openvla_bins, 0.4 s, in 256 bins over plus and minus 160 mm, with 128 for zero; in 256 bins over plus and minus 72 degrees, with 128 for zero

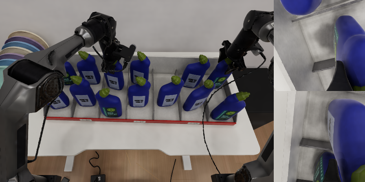R 375 -106 691, -2 51 86, 18 85 -49, 57. L -96 -103 684, 1 44 90, -30 85 -42, 46. Camera 725, 1 -51 -86

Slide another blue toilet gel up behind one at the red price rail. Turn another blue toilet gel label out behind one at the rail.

127 128 127 127 127 128 0 128 128 128 129 128 128 1
